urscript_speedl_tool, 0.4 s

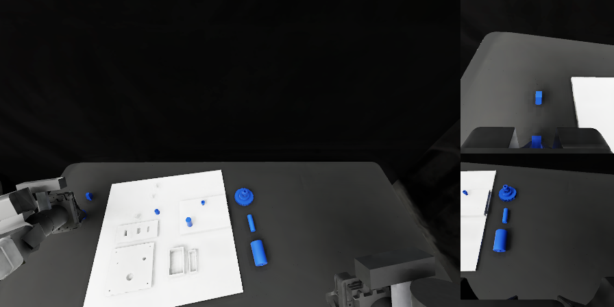R 218 456 41, -12 72 68, 99 1 17, 49. L -444 599 256, -13 66 74, 98 -1 18, 9. Camera 621, 1 76 65, 100 -2 0

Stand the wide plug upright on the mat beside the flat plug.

speedl(in_tool([0.000, 0.000, 0.000, 0.00, 0.00, 0.00]), a=5) # right
rq_move(86) # right
speedl(in_tool([-0.001, 0.000, 0.000, -0.01, 0.00, 0.00]), a=5) # left
rq_move(161) # left
